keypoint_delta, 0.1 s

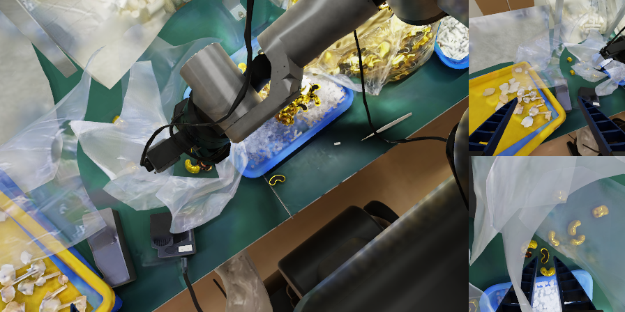R -80 846 197, -28 96 -2, -57 -15 81, 26. L -267 654 -99, -22 57 79, 96 -2 28, 102. Camera 895, 0 98 20, 100 0 0

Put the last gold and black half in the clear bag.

R499493501502500497497499504
